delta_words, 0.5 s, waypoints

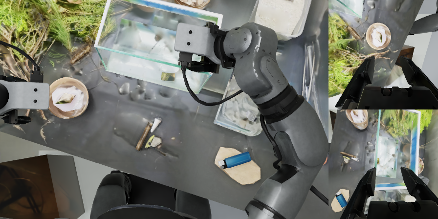R 83 654 220, -48 85 21, 14 -17 98, 54. L -245 692 113, 23 97 4, 1 4 -100, 55. Camera 850, 5 99 15, 100 -5 0

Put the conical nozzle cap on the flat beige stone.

R left 54 up 103 near 68 tipaway 15 ccw 19 tipright 4 open 1 L right 0 tipaway 0 open 1
